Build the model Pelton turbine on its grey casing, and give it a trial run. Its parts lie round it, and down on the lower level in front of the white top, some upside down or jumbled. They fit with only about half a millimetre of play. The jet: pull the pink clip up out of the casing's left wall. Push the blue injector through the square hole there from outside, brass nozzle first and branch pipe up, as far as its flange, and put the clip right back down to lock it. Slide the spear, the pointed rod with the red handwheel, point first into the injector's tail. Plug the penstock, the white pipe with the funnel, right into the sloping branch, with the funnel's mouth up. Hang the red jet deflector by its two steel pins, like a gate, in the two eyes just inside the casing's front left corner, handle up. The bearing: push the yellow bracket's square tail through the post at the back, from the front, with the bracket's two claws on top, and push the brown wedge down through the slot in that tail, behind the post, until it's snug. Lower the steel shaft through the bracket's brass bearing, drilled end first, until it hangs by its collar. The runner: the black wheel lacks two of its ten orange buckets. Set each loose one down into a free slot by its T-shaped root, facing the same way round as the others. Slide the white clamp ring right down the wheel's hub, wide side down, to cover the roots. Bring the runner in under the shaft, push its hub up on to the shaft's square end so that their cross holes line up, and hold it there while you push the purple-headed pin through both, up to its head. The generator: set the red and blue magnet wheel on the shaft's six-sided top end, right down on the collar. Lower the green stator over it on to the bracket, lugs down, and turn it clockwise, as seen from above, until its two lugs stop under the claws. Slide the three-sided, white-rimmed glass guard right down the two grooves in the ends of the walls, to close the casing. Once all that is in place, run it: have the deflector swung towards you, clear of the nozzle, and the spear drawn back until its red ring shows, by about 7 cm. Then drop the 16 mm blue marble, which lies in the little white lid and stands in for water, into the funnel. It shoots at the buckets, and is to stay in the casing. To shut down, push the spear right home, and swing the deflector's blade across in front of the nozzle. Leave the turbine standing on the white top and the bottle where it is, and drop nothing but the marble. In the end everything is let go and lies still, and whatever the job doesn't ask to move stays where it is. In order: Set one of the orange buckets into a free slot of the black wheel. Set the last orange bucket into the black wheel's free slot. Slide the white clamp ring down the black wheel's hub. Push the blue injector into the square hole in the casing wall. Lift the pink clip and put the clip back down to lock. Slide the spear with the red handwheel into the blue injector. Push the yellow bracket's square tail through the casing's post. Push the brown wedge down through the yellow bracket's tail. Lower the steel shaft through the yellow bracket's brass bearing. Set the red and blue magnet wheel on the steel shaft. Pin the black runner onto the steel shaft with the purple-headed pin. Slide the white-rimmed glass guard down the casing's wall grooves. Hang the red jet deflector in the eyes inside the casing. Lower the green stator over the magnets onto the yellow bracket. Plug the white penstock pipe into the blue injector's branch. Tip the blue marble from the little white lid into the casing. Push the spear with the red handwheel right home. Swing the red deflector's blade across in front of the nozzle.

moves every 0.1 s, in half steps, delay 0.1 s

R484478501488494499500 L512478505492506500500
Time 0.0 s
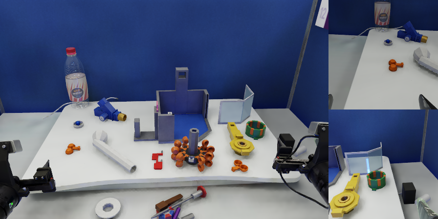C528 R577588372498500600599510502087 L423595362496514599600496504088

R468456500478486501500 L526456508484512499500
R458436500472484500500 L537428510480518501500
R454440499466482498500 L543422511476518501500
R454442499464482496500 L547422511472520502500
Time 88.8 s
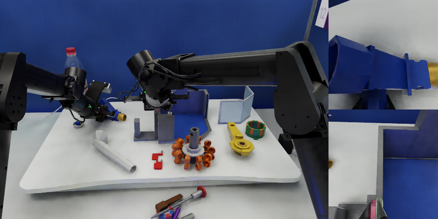C528 R495589420495561579600502504004 L447614445530572563591499458022

R502476500 L502468502
R502470498 L502460502
R502466498 L500452502
R502464498 L500448502
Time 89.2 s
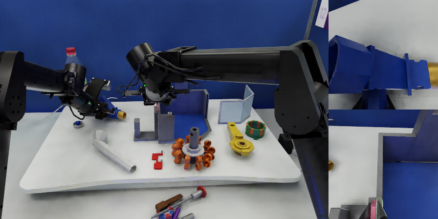C528 R495585420495561579600502504004 L447611445530573562591499458022

R502478498 L502462502
R502494498 L502478500
L502486500
L502486500
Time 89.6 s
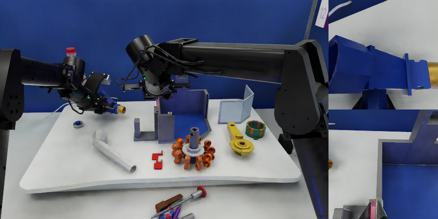C528 R495581420495561579600502504004 L447607445530572562591499458022

L500486502
L500486502
L500488502
L500490502
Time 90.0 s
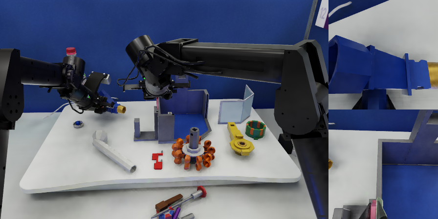C528 R495581420496560580600502504004 L447606445530572563591499458022

L500496502
L502496502
hold
hold
hold
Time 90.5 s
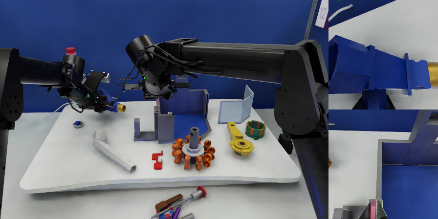C528 R495581420496560580600502504004 L447605445530572563591499458022

hold
R513498487496484500496 L515490479496492500490
R526496471490470497496 L529482458494482500490
R526488471490464499496 L541478442492476502490
R520484475494466502496 L542482440492474502490
R513492477494468502496 L531488444492472502490
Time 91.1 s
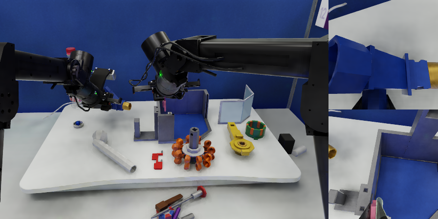C528 R501581415485565575598501518004 L454600437524573564594498467022

R514494475496468502496 L529488444494472502490
R516492475498468502496 L530488442494472504490
R518490475498466504496 L532486440496474504490
R520488469500462504496 L532492438498472504490
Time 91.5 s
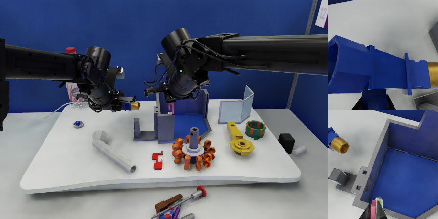C528 R505580410472568568593503536004 L462595427515574565598497481022

R524488465502458504496 L528496436502468504490
R514488475502468504496 L513502455502476504490
R516488473506466506496 L508512464504476504490
R520492463508462506496 L506520466506474504490
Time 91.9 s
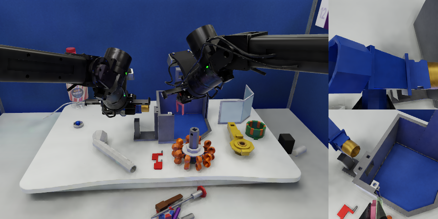C528 R511579404456567560583505555004 L469593415506573568600497496022

R514490473508470506496 L506516474506480504490
R507486478510474507496 L506514492504488504490
R509492477508474506496 L500514504504490504490
R513490477508474504496 L500520502502492506490
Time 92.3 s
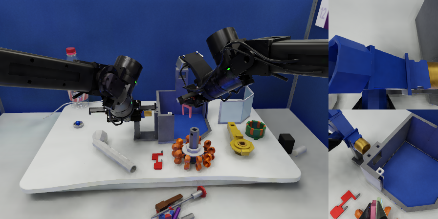C528 R515578400446564555574505567004 L472595412501571570600496502022

R507490480508478504496 L504522500500494506490
R505492484508480504496 L496518500500496506490
R503492486508482506496 L490514501500496506490
R503492486508484506496 L490510501500496506490
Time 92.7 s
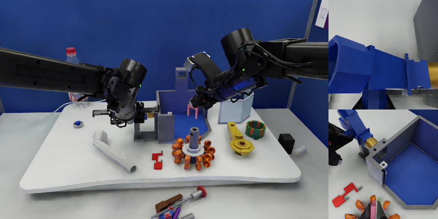C528 R517577397440561551567504574004 L474596412501571570600496503022

R503492484508484506496 L490510501500496506490
R505492484508484504496 L488510501500496506490
R501494490506488504496 L490510501500496506490
R496494494504492504496 L490510501500496506490
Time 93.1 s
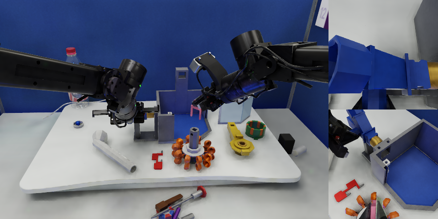C528 R519576395436559550563503578004 L474597412500571570600497503022

R494496496502494504496 L494508500
R494494496502494504496 L496504500
R494496496502494504496
R494496498
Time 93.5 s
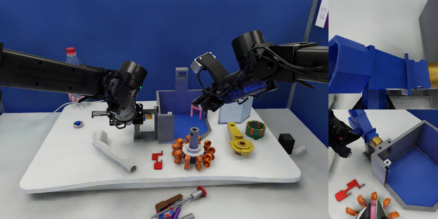C528 R519576395435558549562503579004 L473597412498571570600498505022

R496496498
hold
hold
hold
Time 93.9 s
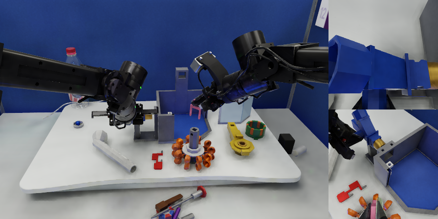C528 R519576395433557548560503580004 L473598412498571570600499505022

hold
L504500498
L508500498
L508500498
L506498500
L506498500
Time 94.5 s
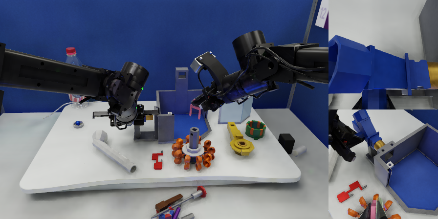C528 R519576395433557548560503580004 L474598412497571570600499505022

L508498500
L508498498
L506498498
L506498498
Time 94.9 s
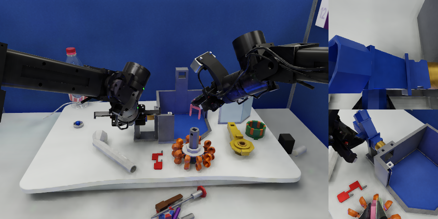C528 R519576395433557548560503580004 L474598412497571570600499505022

L506496498
L506496498
L504496498
L504498500
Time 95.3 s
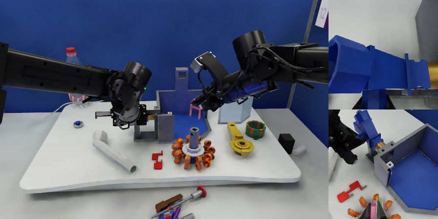C528 R519576395433557548560503580004 L475598412498571570600499505022

L506498500
L510498501
L510498501
L512498499
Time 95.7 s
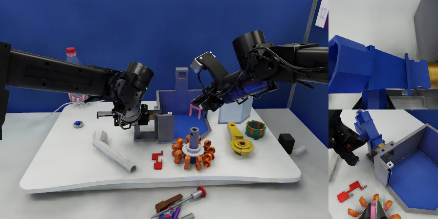C528 R519576395433557548560503580004 L476598412498571570600499504022

L514498499
L514498499
L510498501
L508498498
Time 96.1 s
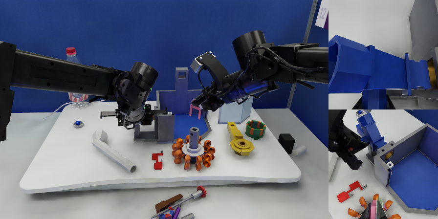C528 R519576395433557548560503580004 L479598412498571570600499504022

L508498498
L510498499
L510498501
L512498499
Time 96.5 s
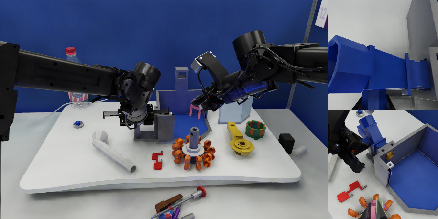C528 R519576395433557548560503580004 L480598412498571570600499505022

L514498499
L516498499
L510498499
L506498498
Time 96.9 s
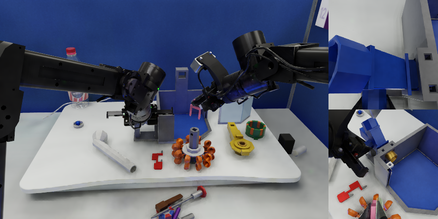C528 R519576395433557548560503580004 L483598412498571570600499504022

L506498500
L510498499
L512498499500500498490
L510498499498502498490
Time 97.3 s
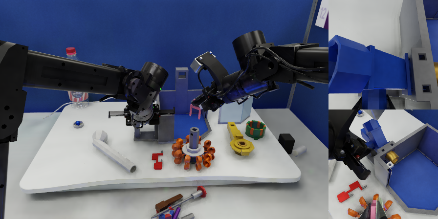C528 R519576395433557548560503580004 L484598412498571570600499505022

L510498501
L508498498
L508498498
L506498498
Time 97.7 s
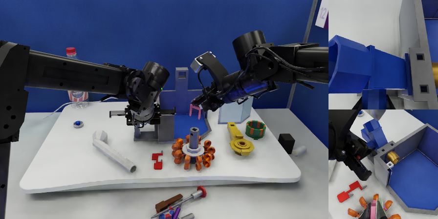C528 R519576395433557548560503580004 L484598412497571570600499505022

L502498500500500498490
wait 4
L500500500500500498516
L500500498500500500516
L501482480500500500513
L499468456
R487502513494512498496 L488458439502512498500
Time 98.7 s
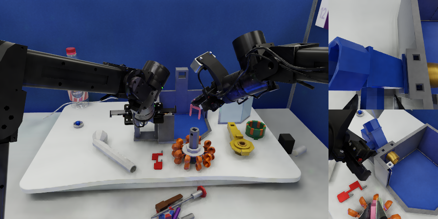C528 R519576395433557548560503580004 L485595411498570571600498505037

R474502527488522495496 L476464432504522494500
R478506525488522495496 L483478453504520496500
R482510527488528493496 L484482461508524494500
R476508535486536493496 L479486451512532493500
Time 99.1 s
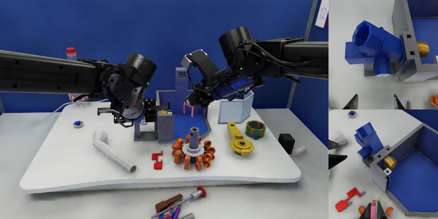C528 R514576398439560552568505574004 L481588400508567574600494495037

R470508538488540493496 L475478446519536491500
R474510539490544493496 L477474453523536491500
R474508539492544496496 L481478453524536495500
R476508539496544496496 L481480453526534498500
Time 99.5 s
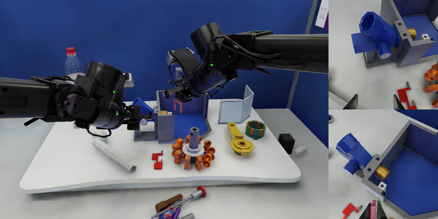C528 R506577406457566561584505554004 L475584389529555578595489472037

R476508539498544496496 L483480455530530500500
R478506537500546496496 L483480457530528502500
R478506537504546498496 L486484463528524504500
R482506533506544498496 L490486469524520503500
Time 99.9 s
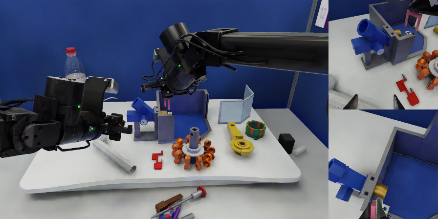C528 R500578413475566571595504531004 L470580381542539582590495456037

R493504522504530498496 L495494480514514503500
R497502518506526498496 L503500490506510502500
R495500520508526500496 L504506496500506502500
R491504517508524498496 L504508496
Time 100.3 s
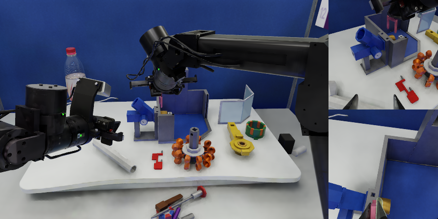C528 R497578418486563576599503515004 L469578379546534582588499452037

R495504512506520498496 L502506498
R502506508504514498496 L502508498
R504510506502510498496 L502508498
R504514506502508498496 L502506498
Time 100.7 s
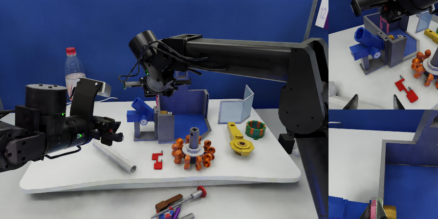C528 R495580419492562578600503508004 L470578379547535581587499451037

R502514504504508498496
R502510504504508498496
R504506502502506498496
R506502502502506498496
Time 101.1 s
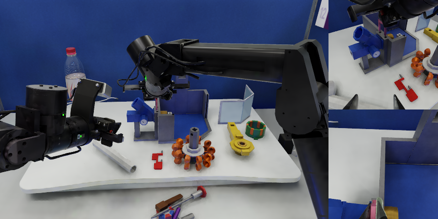C528 R495582420493561579600503506004 L470579379547535581587499450037

R506498502502506498496
R506498502502504498496
R506500500
R504500500
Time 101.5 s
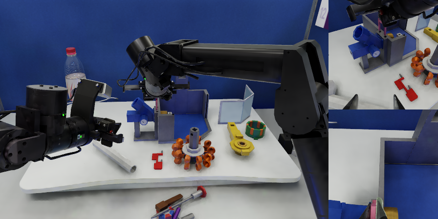C528 R495582420494561579600503505004 L470579379547535581587499450037

hold
hold
hold
hold
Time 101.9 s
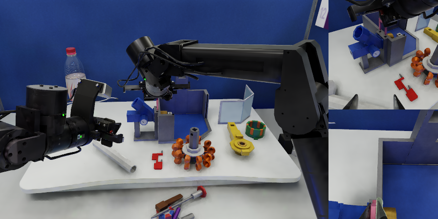C528 R495582420495561579600503504004 L470579379547535581587499450037

R500504498
R500506498
R498506498
R498502500
R500502500
R500502500
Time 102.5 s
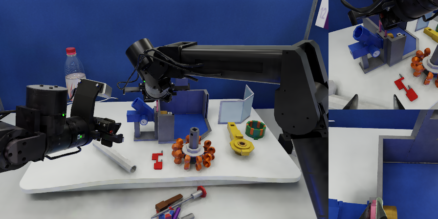C528 R495583420495561579600502504004 L470579379547535581587499450037

R500502500
R500502500
R500504498
R500504498
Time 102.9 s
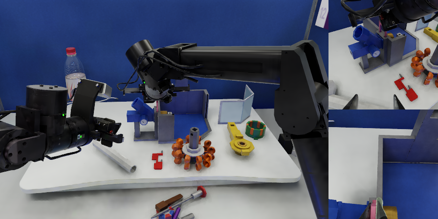C528 R495584420496561579600502504004 L470579379547535581587499450037

hold
R500502498
R500504498
R500504498
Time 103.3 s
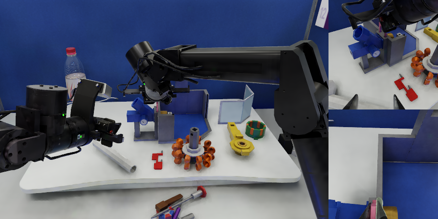C528 R495585420496561579600502504004 L470579379547535581587499450037

R500504498
R500506498
R500508498
R500506498
